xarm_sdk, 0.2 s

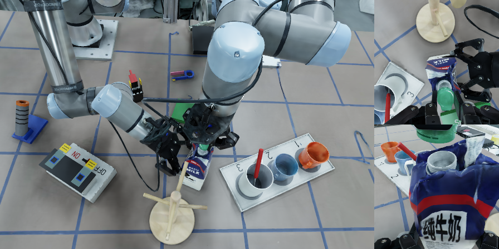R 615 74 94, 30 74 -59, 92 -38 -1, 75. L 613 94 231, 0 0 -100, -55 -83 0, 27. Camera 881 -1 772, -51 8 -86, 2 100 8
right.set_servo_cartesian([614.7, 74.2, 94.0, -179.3, -53.5, 66.9])
right.set_gripper_position(727)
left.set_servo_cartesian([613.2, 94.3, 230.8, 180.0, 0.1, -33.5])
left.set_gripper_position(264)

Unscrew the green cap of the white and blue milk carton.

right.set_servo_cartesian([614.4, 73.9, 94.0, -179.2, -53.5, 66.8])
right.set_gripper_position(337)
left.set_servo_cartesian([608.5, 97.5, 235.6, 180.0, -0.1, -33.4])
left.set_gripper_position(1)
